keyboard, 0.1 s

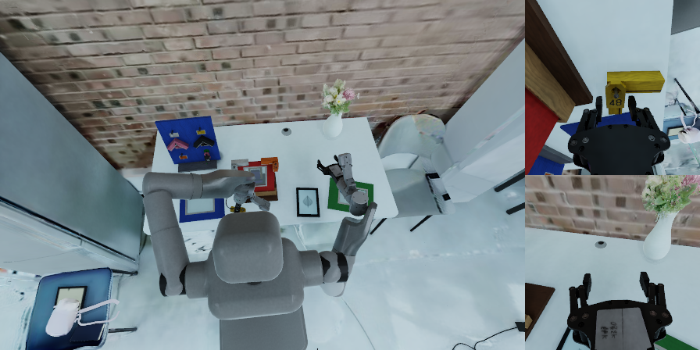R 271 1000 607, -28 28 92, 96 -1 29, 70. L -131 1185 461, -18 98 4, -18 0 -98, 38. Camera 1220, -1 88 47, 100 1 0

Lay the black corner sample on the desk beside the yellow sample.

L> d2 r11
